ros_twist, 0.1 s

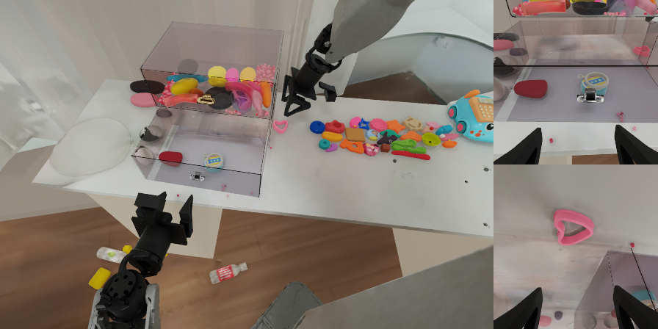R 498 -465 101, 29 28 -92, -70 71 0, 60. L 473 -56 102, 56 -79 -25, -81 -58 0, 61. Base. Head -45 55. Camera 186 4 597, 41 -39 -82, -70 -71 0

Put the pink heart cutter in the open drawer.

right_twist: {linear: {x: 0.023, y: -0.007, z: -0.017}, angular: {x: 0.01, y: -0.03, z: 0.01}}
right_gripper: {position: 0.061}
left_twist: {linear: {x: 0.000, y: 0.000, z: 0.000}, angular: {x: 0.00, y: 0.00, z: 0.00}}
left_gripper: {position: 0.063}
cmd_vel: {linear: {x: 0.000, y: 0.000}, angular: {z: 0.00}}
head: {pan: 0.00, tilt: 0.00}
